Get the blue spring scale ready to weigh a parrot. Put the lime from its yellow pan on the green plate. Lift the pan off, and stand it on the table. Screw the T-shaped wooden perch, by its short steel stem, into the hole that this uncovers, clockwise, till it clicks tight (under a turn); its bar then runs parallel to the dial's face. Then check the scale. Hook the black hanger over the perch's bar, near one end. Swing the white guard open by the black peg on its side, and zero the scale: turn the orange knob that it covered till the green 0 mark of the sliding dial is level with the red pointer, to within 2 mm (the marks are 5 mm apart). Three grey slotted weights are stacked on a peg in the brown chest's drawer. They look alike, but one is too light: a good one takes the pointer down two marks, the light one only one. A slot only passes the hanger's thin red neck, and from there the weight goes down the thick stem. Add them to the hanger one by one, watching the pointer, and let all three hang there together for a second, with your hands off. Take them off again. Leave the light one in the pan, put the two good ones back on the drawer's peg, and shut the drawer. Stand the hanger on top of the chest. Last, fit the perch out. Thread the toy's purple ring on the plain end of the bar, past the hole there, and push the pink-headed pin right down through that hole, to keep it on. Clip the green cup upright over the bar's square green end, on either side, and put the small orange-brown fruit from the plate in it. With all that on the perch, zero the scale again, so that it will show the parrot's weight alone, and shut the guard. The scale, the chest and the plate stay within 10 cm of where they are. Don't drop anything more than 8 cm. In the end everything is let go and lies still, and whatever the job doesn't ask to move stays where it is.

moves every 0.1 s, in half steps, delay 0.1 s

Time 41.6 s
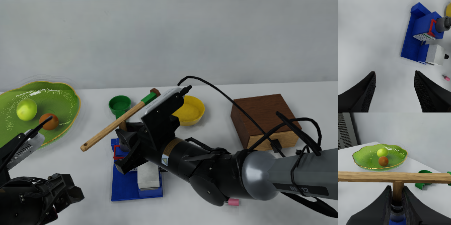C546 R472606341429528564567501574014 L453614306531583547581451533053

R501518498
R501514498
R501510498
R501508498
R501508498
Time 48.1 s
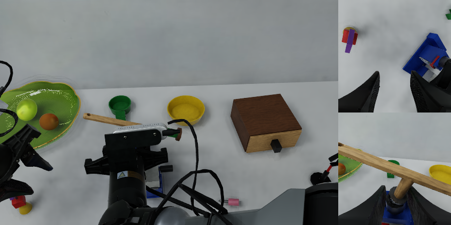C546 R475610340487529595599500514030 L440609316531591527561459567042

R532466423496474500500
R548472447491456499500
R553476469489442498500
R561480483492432498500
R565482488494428499500
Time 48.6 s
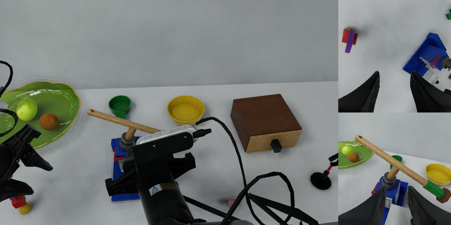C546 R484605330466533588593499536030 L440609316531591527561459567042

R581484492491436495500 L512488512497492498500
R591486496488448493500 L523476520494482499500
R570492495489466491500 L520480517494484499500
R583494498481494484509 L538464530490470497500
R604494506475516476509 L557446545486456496500
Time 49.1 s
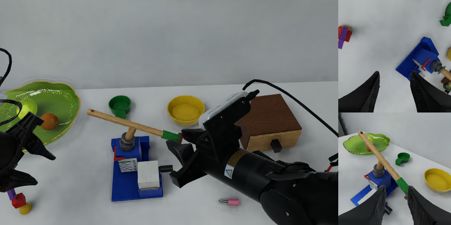C546 R500601331439539569575499566031 L442605319529591529555460573042

R632492501465528472510 L578436560484442495500
R642494491462532473506 L587440565482436494500
R638488470460530477508 L597466564484438495500
R633486456459528478507 L602488563483442497500
R633494453464528483506 L608506562485448498500
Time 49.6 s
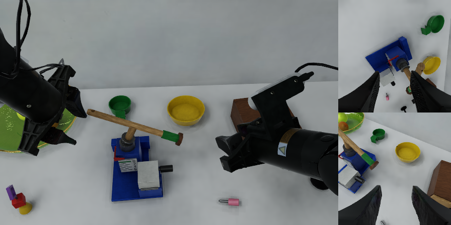C546 R526599330461563567586499552044 L459593332521593529523467591042

R633504456468528488500 L609514563487452499500
R633514467475530492500 L573514538491468499500
R635528473478530494500 L536512517495482501500
R634536477480532495500 L509508501497494501500
R634536482481532496500 L501506498
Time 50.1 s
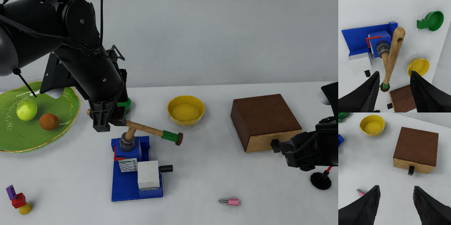C546 R553600326480577561595499532047 L475594341514595527499472596042

R621546484485530498500 L500506500
R611556485488526497500 L501506498
R569544485491516499500 L500506500
R532528489495508501500 L501506498
R509512493 L501506498
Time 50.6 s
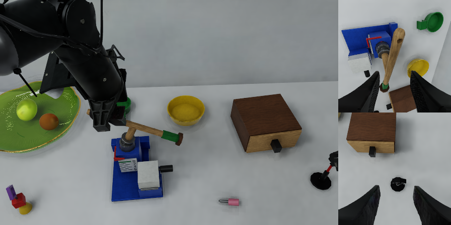C546 R575607324493582557599498515047 L475594342514595527498472596042

R501508494 L501508498
R501508494 L500506500
R500510493 L500506500
R500510493 L501506498
R500510493 L501506498
R500510493 L501506498
R500510493 L500506500
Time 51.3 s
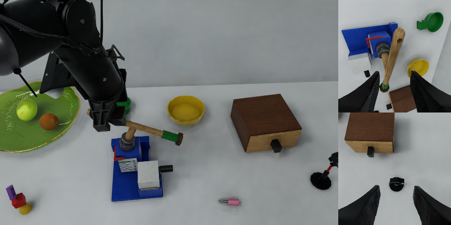C546 R576607324493581558599499514047 L475594342514595527498472596042

R500508496 L500506500
R500506496 L500506500
R500506496 L500506500
R500504496 L501506498
R500504496 L500506500
R500506496 L500506500
R500506496 L500504500
R500504496 L500504500
R500504496 L500504500
R500506496 L500504500
R500506496 L500504500
R500506496
R500504496
R500506496
R500504496
R500504496 L509524496491506507495
R500504496 L516544496484508511495
R500504496 L517540494482508510500
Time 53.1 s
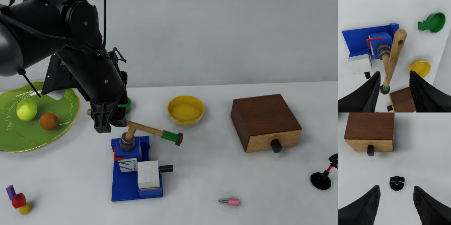C546 R576608324493582557599499514047 L475597342512596525500475597039

R500504496 L515536495486506508500
R499504497 L511528497490506506500
R499504497 L510526499490506506500
R499504497 L507520500492504505500
R499502497 L505514499493504503495
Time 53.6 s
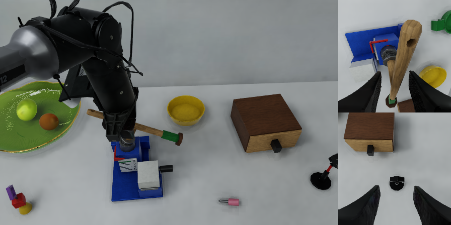C546 R576608324493582557599499514047 L477605341508598516504484599037

R499504497 L504512500495502501495
R499504497 L504512500495502501500
R499502497 L504512500
R499502497 L504512500495502501500
R499504497 L504510500
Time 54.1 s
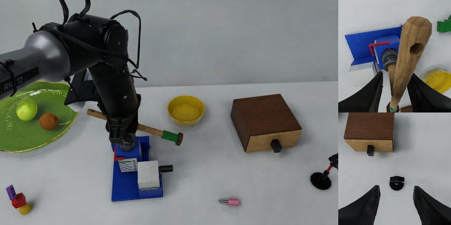C546 R576608324493582557599499514047 L478609342506599512504488599033

R499504497 L504504500
R499502497 L505498499
R499502497 L504496498
R499504497 L505494499
R499502497 L505494499
R499502497 L505494499
R499504497 L504494500
R499504497 L503494499
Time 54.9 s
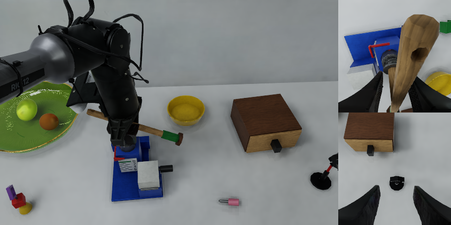C546 R576608324493582557599499514047 L478611342505599511504489599033

R499502497 L504496498
R499502497 L504496498
R499502497 L504496498
R499502497 L504496498
R499504497 L504496498
R499502497 L504498498
R499502497 L504498498
R499502497
R499502497
R499502497
R499502497
R499502497
R499502497
R499502497
R499502497
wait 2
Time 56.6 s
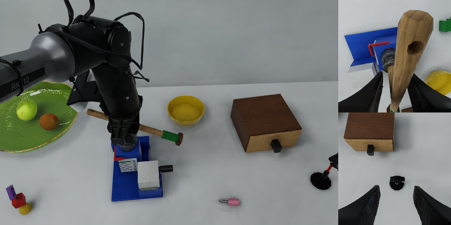C546 R576608324493582557599499514047 L478610342505599511505489599033

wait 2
L500500500500500500495
L500500500500500500495
L500500500500500500495
L500500500500500500495
L500500500500500500495
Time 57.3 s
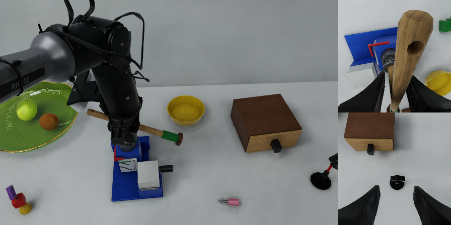C546 R576608323493582556599500514047 L478610342505599511505489599026

L500500500500500500495
L500500500500500500495
L500500500500500500495
L499500502500500500495
L499500502500500500495
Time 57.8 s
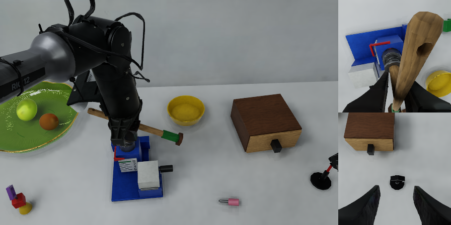C546 R576608323493582556599500514047 L478610341505599510505490599017

L498500503502500501495
L500500504502500501495
L500498504503500499495
L500498504503500499509
L494502506
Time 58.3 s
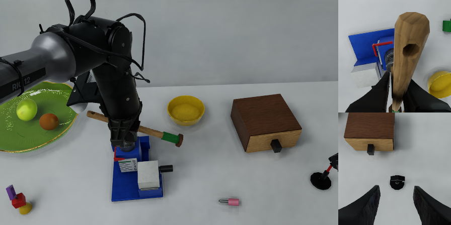C546 R576608323493582556599500514047 L478610340505600509506491599015

L490504506
L485506505
L484508504
L479508504499498502500
L476508505
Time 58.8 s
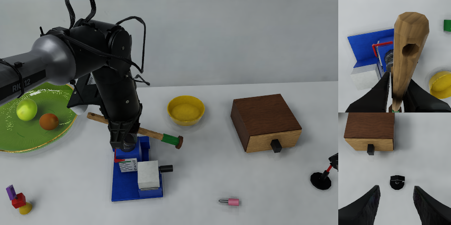C546 R576608323493582556599500514047 L478612340505599509507491599015

L475508504496498502500
L472512504
L472512504
L474510505497496505500
L477510503497496505500
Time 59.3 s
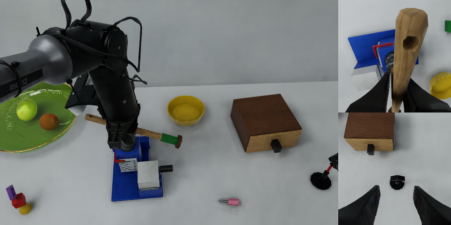C546 R576608323493582556599500514047 L477612340507599508507492599015

L479508504
L481506505
L481504505
L481504505
L482504503
L484504504
L484504504
L484504504
L484504504
L484504504
L484504504
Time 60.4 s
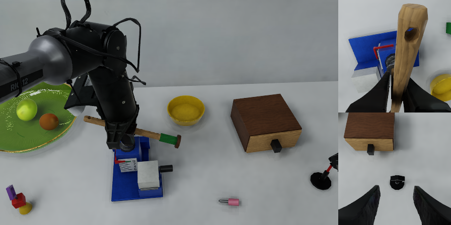C546 R576608323493582556599500514047 L476613340506600507507493600015

L486504503
L489502503
L491502504
L492502502
L492502502
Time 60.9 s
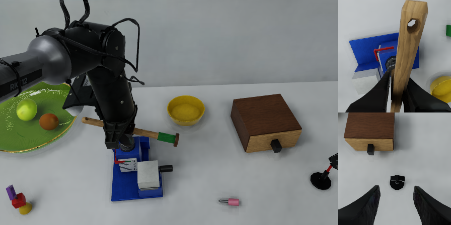C546 R576608323493582556599500514047 L475613340505600506506493600015

L492502502
L492502502
L493502503
L493502503
L493502503
L493502503
L491504504501502503514
L491508504499504502495
L496510500497506501495
L505512496496508500495
L509510493496508500495
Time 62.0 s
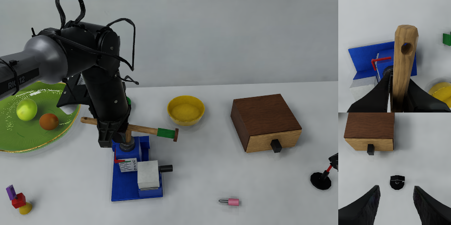C546 R576608323493582556599500514047 L471614342502600506507493600014

L510510494496506500495
L513506494497504498495
L515502495498504496495
L515500495498504496495
L515498495499502497514
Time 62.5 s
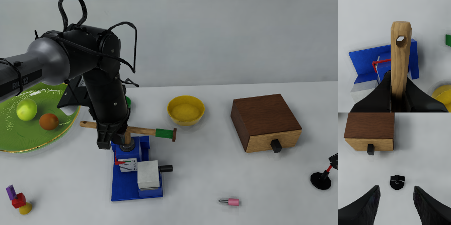C546 R576608323493582556599500514047 L471615342502600505509495599009

L515498495498502496495
L515498495498502496495
L516498496499502497495
L516498496499502497495
L516498496499502497495
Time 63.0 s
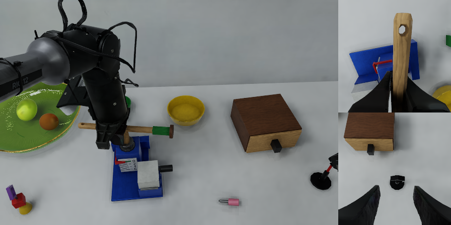C546 R576608323493582556599500514047 L471615342501600504509496599012

L516498496500502496514
L516498496500502496495
L516498496499502497495
L517498494498502496495
L517498494498502496495
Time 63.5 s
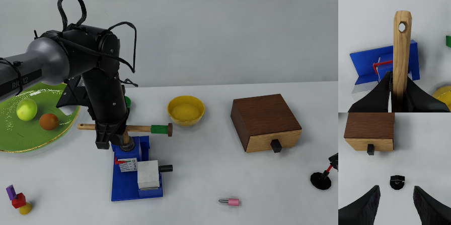C546 R576608323493582556599500514047 L470616342501600504509496599012

L518498497500502496495
L519498495500502496495
L519498495500502496514
L519498495500502496495
L517498494500502496495
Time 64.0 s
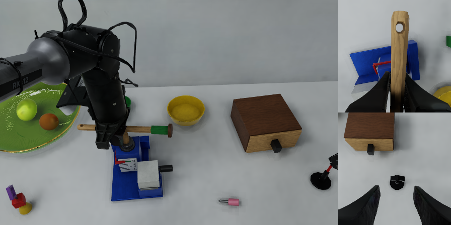C546 R576608323493582556599500514047 L470616342501600504509496599014

L519498495500502496495
L519498495500502496495
L519498495499502495495
L519498495500502496495
L519498495500502496514
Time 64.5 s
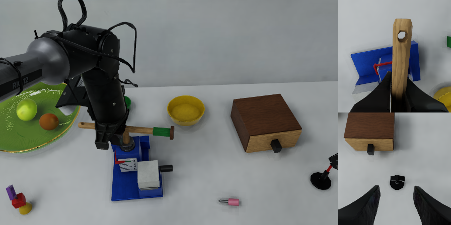C546 R576608323493582556599500514047 L470616342501600504509496600009

L519498495500502496495
L519498495500502496495
L519498495500502496495
L517496499500502496495
L518496497500502496495
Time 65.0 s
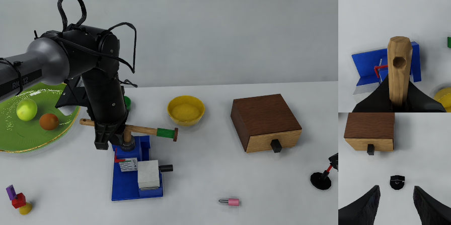C546 R576608323493582556599500514047 L470616341500600503509497600007

L518496497500502496495
L513498498500502496507
L507498500
L503498502
L502500501
hold
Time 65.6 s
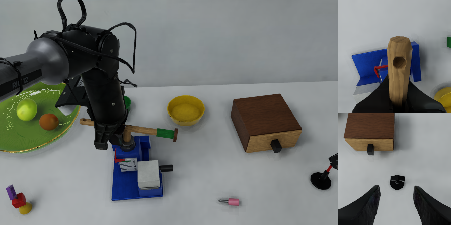C546 R576608323493582556599500514047 L470616341500600503510497599007

L504500500
L504498500
L504498500
L504498500
L504498500
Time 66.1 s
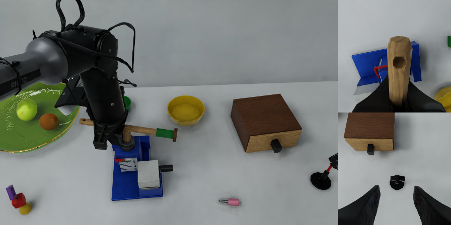C546 R576608323493582556599500514047 L470616341501600503511497599007

L504498500
L504498500
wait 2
R466470498498498499500
R435438496498494499500
R405428504497474498500
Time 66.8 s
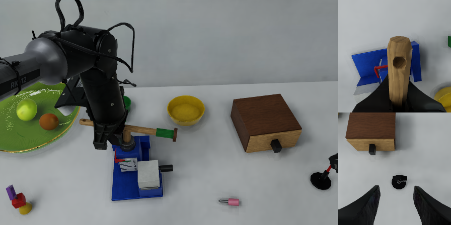C546 R573607323492583555599501514047 L470616341502600503510497599007

R392436513497458498500
R380462522496434500500
R371484526493418500500
R364496529497406505500
R362498530502402508500
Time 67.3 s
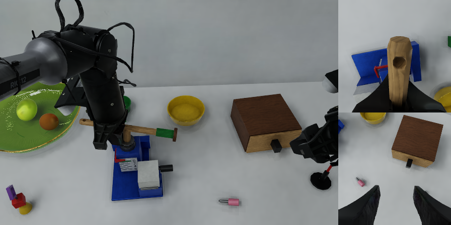C546 R552598327474585546588501547047 L470616341502600503510497599007

R361496531508402514500
R361492531511404516500
R362490530516406521496
R361490527521406524500
R361502527519424523500
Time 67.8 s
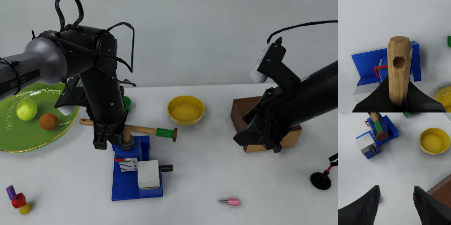C546 R526599334444579522541504591047 L470616341502600503510497599007

R360514524516442521500
R403512515511466513500
R445504502505482508500
R477494500504492505500
R487490502502496504500
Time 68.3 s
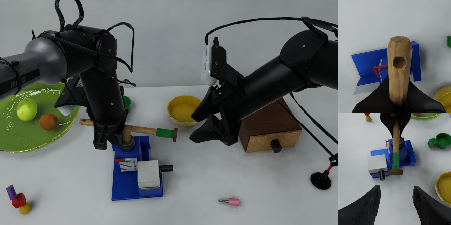C546 R507602337432573509512500599046 L470616341502600503510497599007

R488492500502496504500
R489492498
R489494498
R489494498
R489494498
R489494498
R489494498
R492494498
R495496497
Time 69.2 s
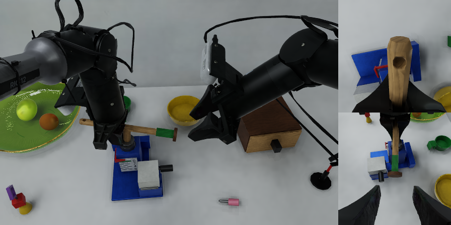C546 R506601338431572509512499599046 L470616341502600503510497599007

R497498498
hold
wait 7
R485512498500500500495
R474522496500500500494
R474522501
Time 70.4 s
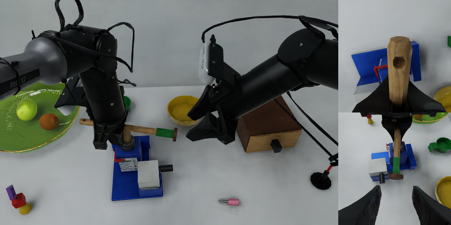C546 R505601337430571507510499600043 L470616341502600503510497599007

R477522503
R483522506
R486520508
R487518506500506500500
R492512505
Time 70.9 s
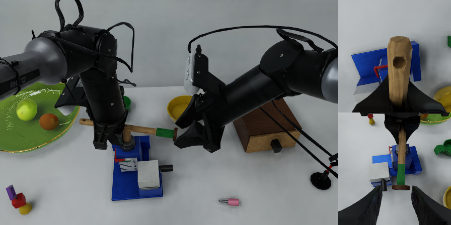C546 R499605336430571506509500600042 L470616341502600503510497599007

R492512505
R493516503
R492518505
R495516504
R498512503
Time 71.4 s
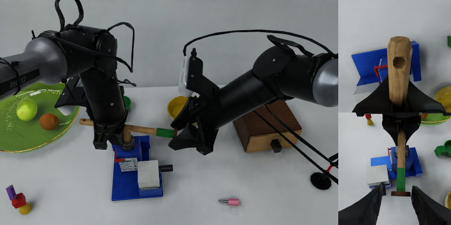C546 R497607336430571507510500599042 L470616341502600503510497599007

R502506504
R502504504
R502504504
R502504504
R504504505
R504504505
R503504502
R503504502
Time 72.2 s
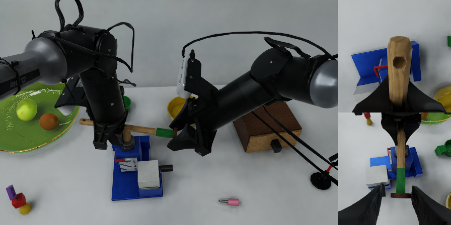C546 R497608337430571507510500599042 L470616341502600503510497599007

R503504502
R503504502
R503504502
R503504502
R503504502
R503504502
R503504502
R503504499
R503504499
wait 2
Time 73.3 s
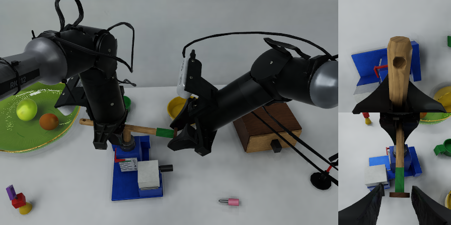C546 R497608337430571508511500599042 L470616341502600503510497599007

hold
R501502498500500500495
R501502498500500500495
R500500500500500500494
R500498500500500500494
R500498500500500500494
R500498500500500500494
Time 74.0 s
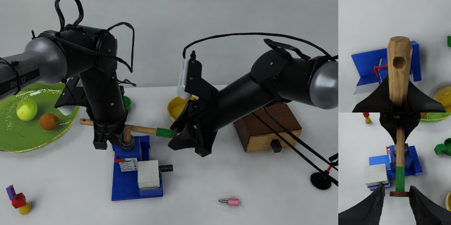C546 R497608337430571508511500599035 L470616341502600503510497599007

R500498500502500501494
R500498500502500501494
R500498500500500500494
R501498498500498500494
R500498500500498500494
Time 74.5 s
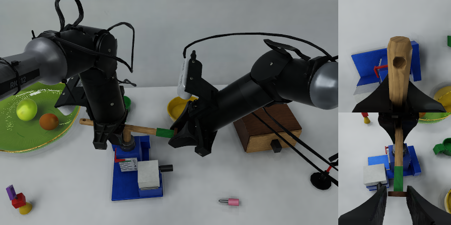C546 R497609337430571509512499599027 L470616341502600503511497599007

R500498500500498500494
R500498500500498500495
R501498498500498500495
R500498500500498500507 L500500500500498500527
L500500500500498500527
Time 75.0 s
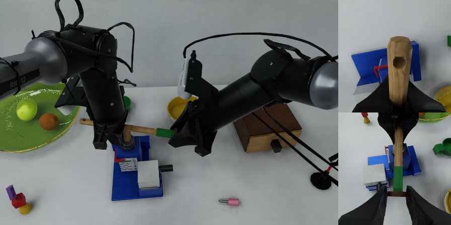C546 R497609337430571509512499599026 L470616342502600503511496599012

R498492499499500495500 L504496498500500500516
R496486500496500491500 L506490494502500501500
R495484501494500487500 L509486493
R495482501495500485500 L513484494503500502500
R495484501493500484500 L514486492
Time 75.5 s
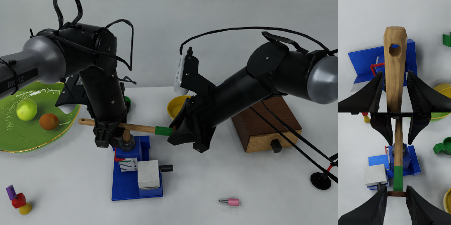C546 R497607337434574508511500599026 L471614342503600506509494599033

R493482500493500484500 L514484492502502504500
R496488500494500490500 L511484493504502505500
R497494498499500495500 L514482492505502503500
R498498496 L513484494
L510490494
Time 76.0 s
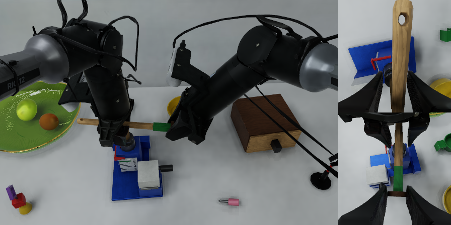C546 R496605338439579505512503599026 L473612342502600509509491599033

L505496496
L500498496
L500498496
L499500495
L499500495
